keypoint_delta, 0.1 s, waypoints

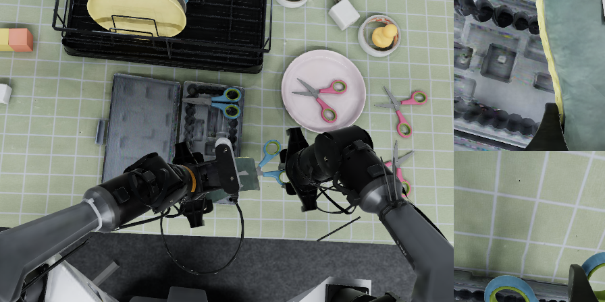R 182 771 72, -13 99 -5, 15 -3 -99, 30. L 23 779 56, 30 95 4, 19 -2 -98, 53. Camera 864, 9 98 15, 100 -9 0

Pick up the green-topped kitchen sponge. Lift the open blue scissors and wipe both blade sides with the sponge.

R499500501507499468497501528 L499498500497500542512498464
